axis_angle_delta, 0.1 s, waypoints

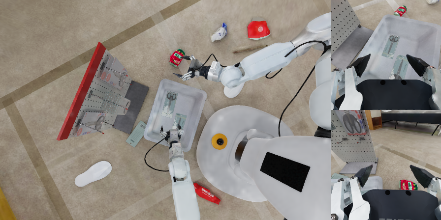R 508 -304 311, 91 0 -42, 0 -100 -1, 95. L 417 13 186, 37 -58 -72, -88 -47 -8, 95. Camera 465 -18 1184, 1 -4 -100, -93 -37 0

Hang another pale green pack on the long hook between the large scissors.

right position: -0.1 0.0 0.1; gripper: 9.5
left position: -4.3 -0.1 -6.0; rotation: 0.67 0.34 -0.66 19.9; gripper: 9.5
